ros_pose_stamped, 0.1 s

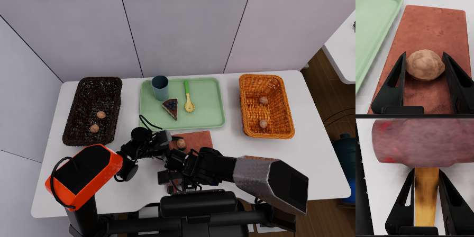R 141 7 19, -1 31 -95, 100 4 0, 24. L 269 3 58, 22 -93 -30, -97 -23 0, 40. Camera 50 29 766, 42 -3 -91, -7 -100 0
right_pose: {position: {x: 0.1405, y: 0.0068, z: 0.0189}, orientation: {x: -0.682, y: -0.714, z: -0.109, w: 0.114}}
right_gripper: {position: 0.0237}
left_pose: {position: {x: 0.2692, y: 0.0025, z: 0.0585}, orientation: {x: 0.631, y: -0.500, z: 0.464, w: 0.370}}
left_gripper: {position: 0.0395}

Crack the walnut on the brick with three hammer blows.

right_pose: {position: {x: 0.1398, y: 0.0021, z: 0.0306}, orientation: {x: -0.695, y: -0.698, z: -0.108, w: 0.136}}
right_gripper: {position: 0.0000}
left_pose: {position: {x: 0.2692, y: 0.0026, z: 0.0584}, orientation: {x: 0.631, y: -0.499, z: 0.465, w: 0.370}}
left_gripper: {position: 0.0000}
